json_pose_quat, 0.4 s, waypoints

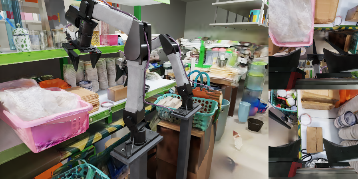R 436 -107 125, 18 81 -56, 97 -6 23, 87. L 279 272 300, 45 -1 -89, 0 -100 1, 87. Camera -403 723 434, 62 -72 -29, -76 -65 0
{"right": {"position": [0.436, -0.107, 0.125], "rotation": [0.240, -0.606, -0.642, -0.405], "gripper": 0.087}, "left": {"position": [0.279, 0.272, 0.300], "rotation": [0.005, 0.973, 0.003, 0.233], "gripper": 0.087}}

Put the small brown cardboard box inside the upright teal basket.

{"right": {"position": [0.464, -0.111, 0.077], "rotation": [0.271, -0.618, -0.631, -0.383]}, "left": {"position": [0.279, 0.272, 0.301]}}
